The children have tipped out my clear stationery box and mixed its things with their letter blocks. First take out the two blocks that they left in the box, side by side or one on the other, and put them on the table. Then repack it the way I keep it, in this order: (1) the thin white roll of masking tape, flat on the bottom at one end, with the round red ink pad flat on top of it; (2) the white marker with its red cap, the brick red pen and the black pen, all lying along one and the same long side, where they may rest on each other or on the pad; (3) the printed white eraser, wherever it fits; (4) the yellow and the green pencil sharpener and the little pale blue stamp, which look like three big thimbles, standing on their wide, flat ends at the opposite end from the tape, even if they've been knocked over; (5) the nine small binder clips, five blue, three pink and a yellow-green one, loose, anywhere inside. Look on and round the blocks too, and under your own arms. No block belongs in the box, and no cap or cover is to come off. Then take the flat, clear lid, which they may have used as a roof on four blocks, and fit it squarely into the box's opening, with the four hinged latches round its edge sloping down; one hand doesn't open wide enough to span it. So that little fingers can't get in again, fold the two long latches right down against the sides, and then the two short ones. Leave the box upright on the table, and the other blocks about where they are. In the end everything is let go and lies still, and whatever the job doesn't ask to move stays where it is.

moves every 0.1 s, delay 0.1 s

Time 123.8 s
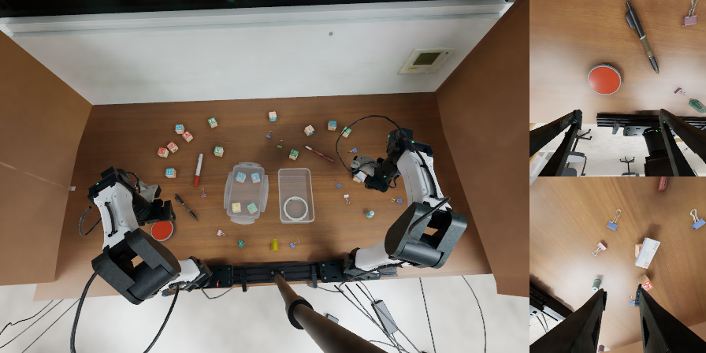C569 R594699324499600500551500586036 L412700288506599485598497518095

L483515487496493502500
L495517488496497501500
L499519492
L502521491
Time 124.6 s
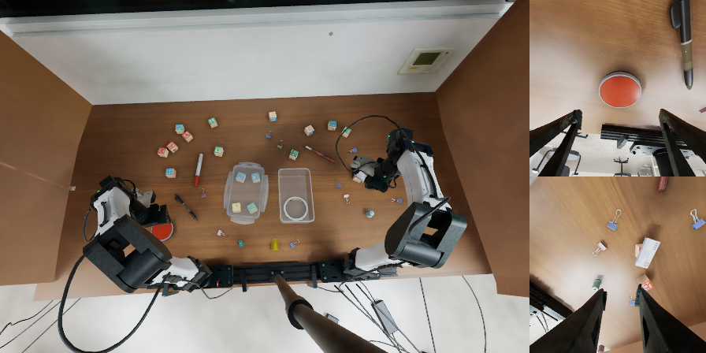C569 R594699324499600500551500586036 L405713287503598483597501524095

L502510492
L502510492
L502509492
L502506492
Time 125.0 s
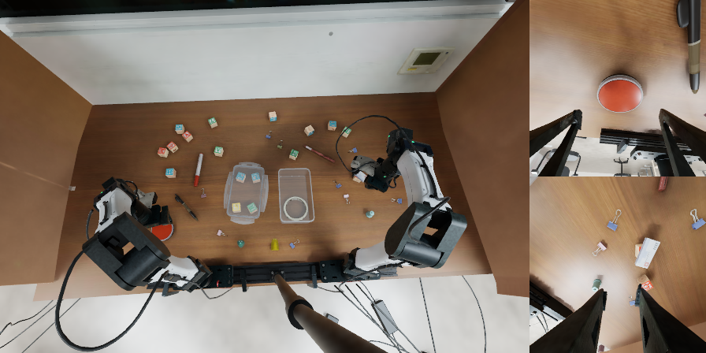C569 R594699324499600500551500586036 L405716287503599483597501524095

L502504492
L502502492
L502501492
L502501492
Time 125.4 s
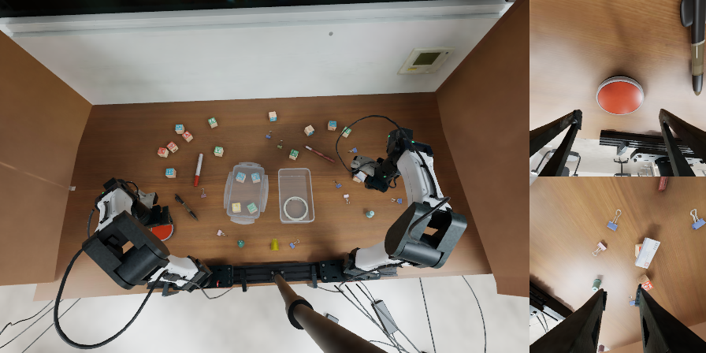C569 R594699324499600500551500586036 L405717287503598483597501524095

L502501493
L501500495
L500499497
L499498499
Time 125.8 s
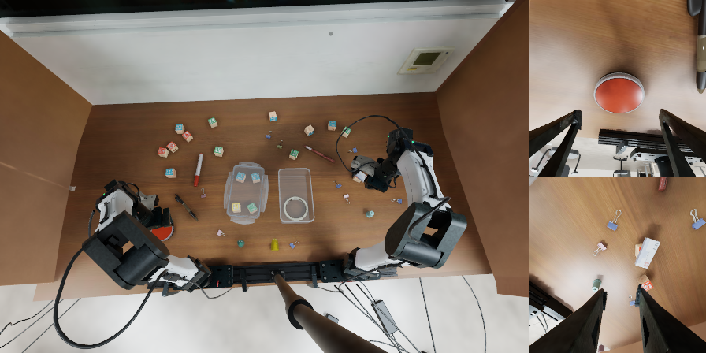C569 R594699324499600500551500586036 L406717285504598481597500524095

L499497500
L499497501
L499497501
hold
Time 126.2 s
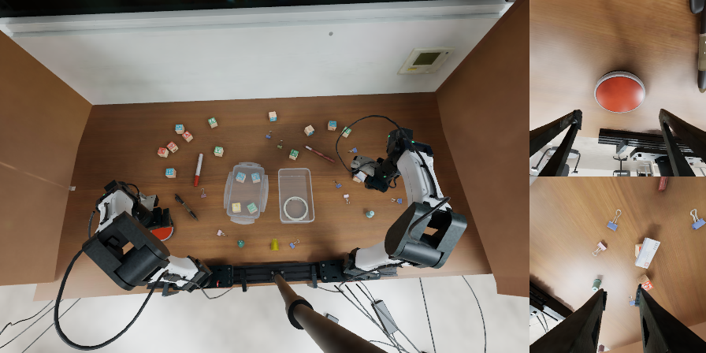C569 R594699324499600500551500586036 L406717285504598481597501525095

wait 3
L501503501501494499500
L502506501501489499500
L502509501501485499500
L504511500500483498500
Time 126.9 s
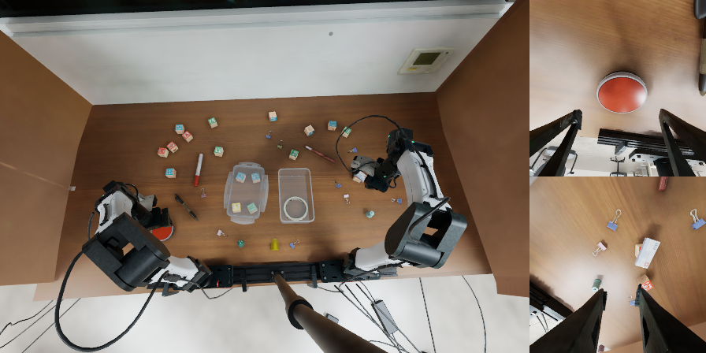C569 R594699324499600500551500586036 L405717285503598482595503531095

L505516500500487497500
L506519501500491497500
L507520500499495496500
L508518500499497495500
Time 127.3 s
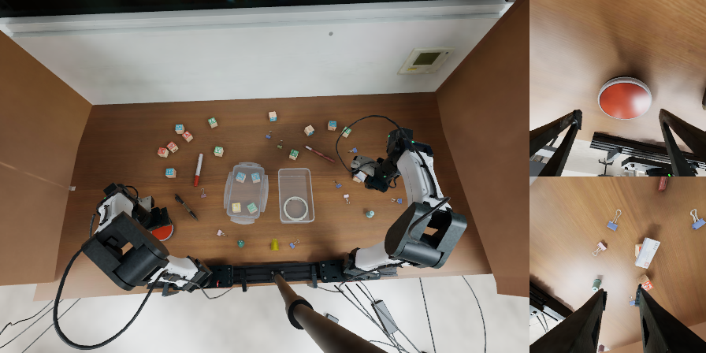C569 R594699324499600500551500586036 L405721285502599484592504540095

L507517500499498495500
L507516500500498495500
L507516500500498495500
L507515500499498496500
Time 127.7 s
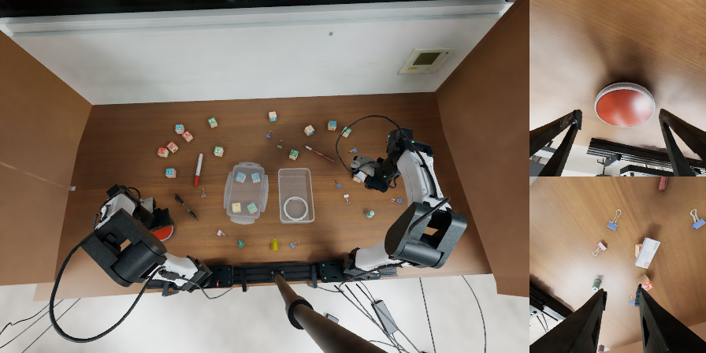C569 R594699324499600500551500586036 L405724285503599484592504540095

L507513500499499496500
L507510500499499495500
L507508500499499496500
L507508501499499496500
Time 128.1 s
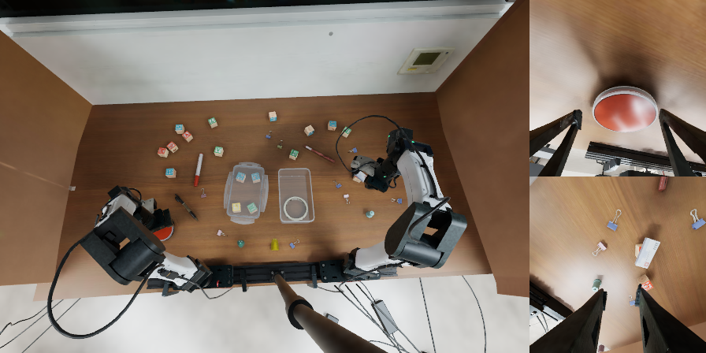C569 R594699324499600500551500586036 L405726285503599484591504541095

L506507501500499496500
L506507501500499496500
L506505501500499497500
L504503501
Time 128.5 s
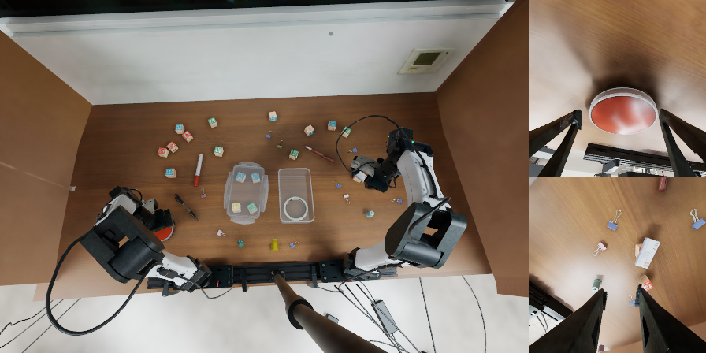C569 R594699324499600500551500586036 L406727285506598483591502541095

L503502501
L501501501
hold
hold
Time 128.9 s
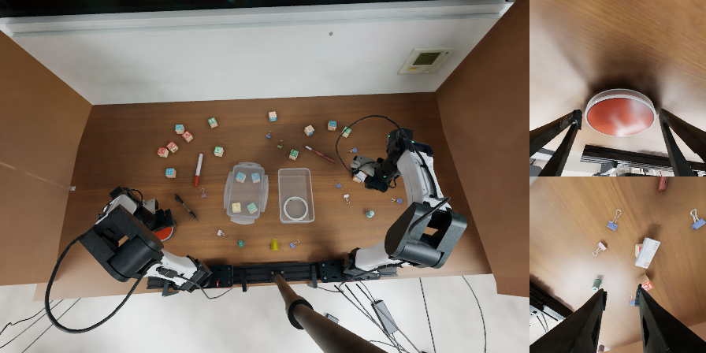C569 R594699324499600500551500586036 L406727285507598484591501542095

hold
L500500500500500500476
L500500500500500500476
L500500500500500500488
L500500500500500500491
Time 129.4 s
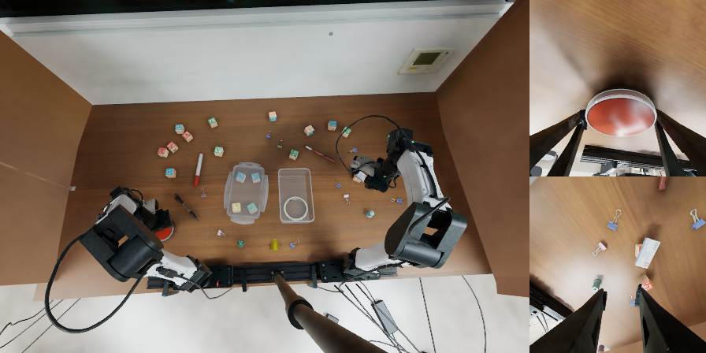C569 R594699324499600500551500586036 L406727285507598484591501542081

L500500500500500500491
L500500500500500500491
L498481502
L495463505501500501490
L492441508503500503490
L485425515507500507490
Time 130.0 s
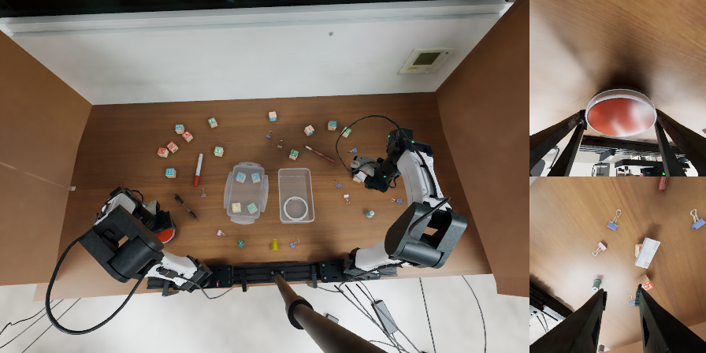C569 R594699324499600500551500586036 L408721283512597478591498542081

L499425516509506507490
L513433517509511506490
L528457514507515504490
L533477512506516502490
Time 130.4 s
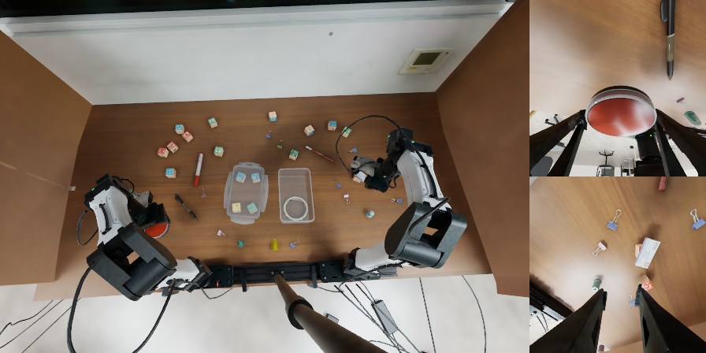C569 R594699324499600500551500586036 L412702285508598481593499536081

L536490507504516501490
L541495503503516499490
L543496503503517499490
L538495504504515499490
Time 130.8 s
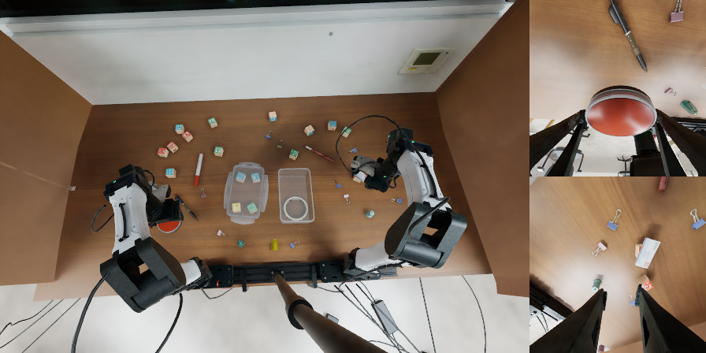C569 R594699324499600500551500586036 L426699289504599484599499513081

L538495504503514499490
L539495505503514500490
L537495505503514500490
L537493506505513500490
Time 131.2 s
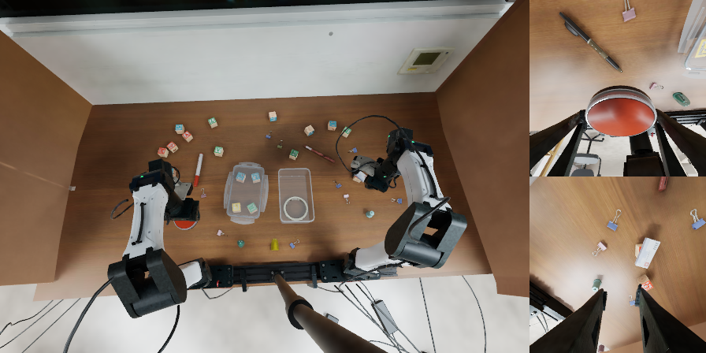C569 R594699324499600500551500586036 L437699291502599485600498496081

L537492509505514500490
L537492509506513499490
L538492509505513499490
L539492511505514499490
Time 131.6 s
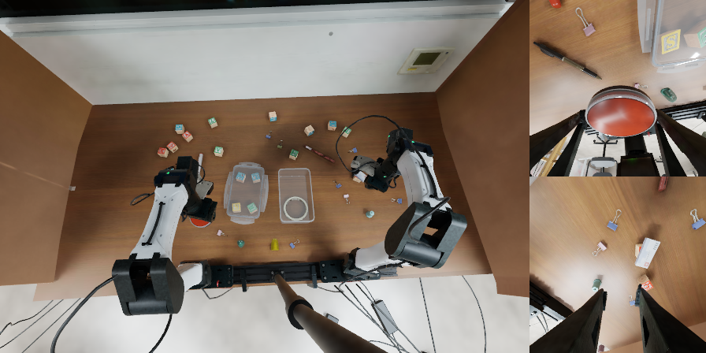C569 R594699324499600500551500586036 L451699293499599486597497475081

L538491513506513499490
L539491515506513499490
L541491516505514499490
L539491515505514498490
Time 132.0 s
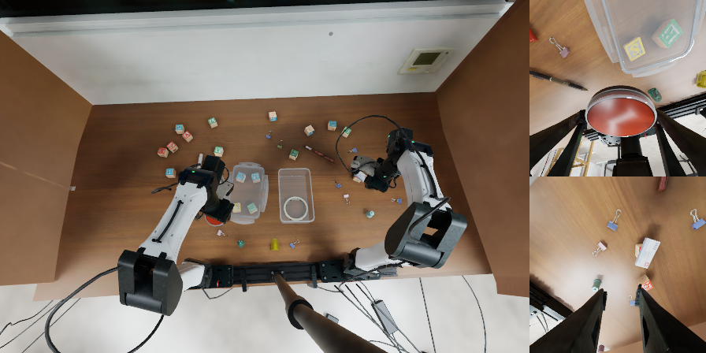C569 R594699324499600500551500586036 L463699294497599488591498459081

L540491515505514498490
L542491515505515498490
L540491515505514498490
L541491515505515499490
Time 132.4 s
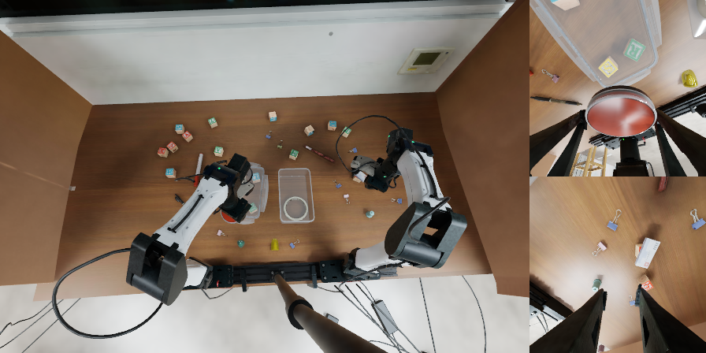C569 R594699324499600500551500586036 L476699296495599489582498443081

L542491515505516499490
L540491515505516499490
L539491514504516499490
L541491515504518500490
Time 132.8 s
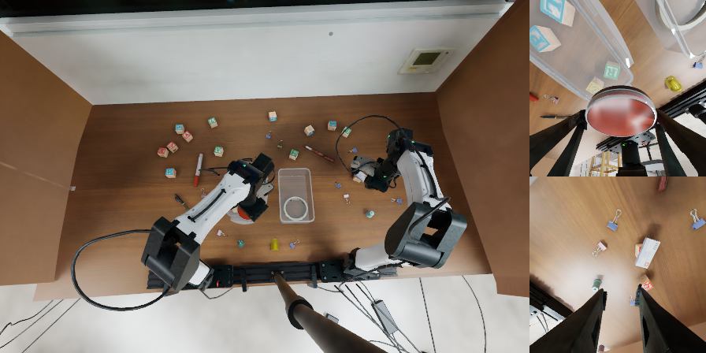C569 R594699324499600500551500586036 L489699299494599491572498430081

L538491513504518500490
L538491512504519500490
L539490512504519500490
L538491513504519500490
